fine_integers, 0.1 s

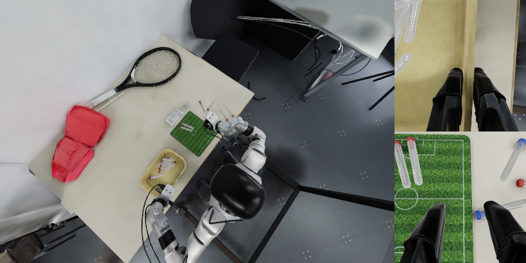R 275 -213 67, 71 0 -71, 0 -100 0, 38. L 210 190 50, 12 -54 -83, -99 -8 -9, 5. Camera 162 23 880, 15 -19 -97, -79 -61 0
27507,-21287,6726,-28998,36,-11978,3789,21013,19031,4967,19779,-18782,6880,514

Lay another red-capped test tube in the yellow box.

24509,-26477,6464,-29538,2513,-11979,3852,21019,19023,4975,19782,-18773,6894,0
